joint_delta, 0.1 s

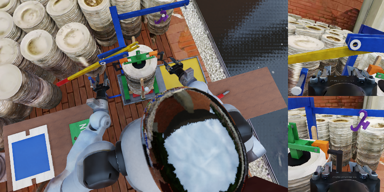R joints -89 61 26 124 25 -23 7, 443 -206 565, 89 20 -42, 23 -97 0, 44. L joints 85 -42 -10 -124 -52 -5 -28, 450 200 594, 95 -17 -28, -8 -95 29, 43. Camera 50 58 1474, 22 -6 -97, -28 -96 0

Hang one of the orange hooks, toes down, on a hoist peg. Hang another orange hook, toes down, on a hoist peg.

R500489493500509506512499 L458498551516566547498501
